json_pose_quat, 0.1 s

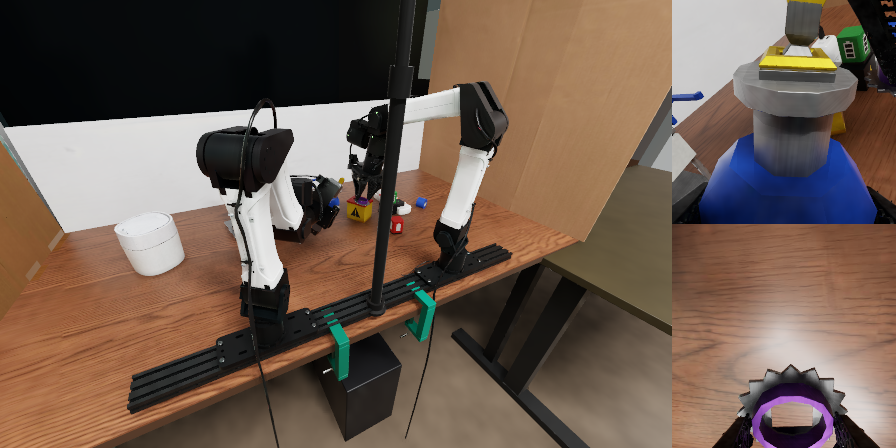R 265 -124 170, 9 17 -98, -5 -98 -18, 34. L 283 -16 164, 63 -75 -19, -75 -53 -39, 54. Camera -386 284 528, 77 -37 -51, -43 -90 0
{"right": {"position": [0.265, -0.124, 0.170], "rotation": [0.088, -0.995, 0.031, -0.043], "gripper": 0.034}, "left": {"position": [0.283, -0.016, 0.164], "rotation": [0.149, 0.618, -0.459, 0.621], "gripper": 0.054}}

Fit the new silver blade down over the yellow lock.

{"right": {"position": [0.261, -0.096, 0.235], "rotation": [0.141, -0.971, -0.163, -0.108], "gripper": 0.023}, "left": {"position": [0.283, -0.013, 0.157], "rotation": [0.140, 0.627, -0.460, 0.614], "gripper": 0.041}}
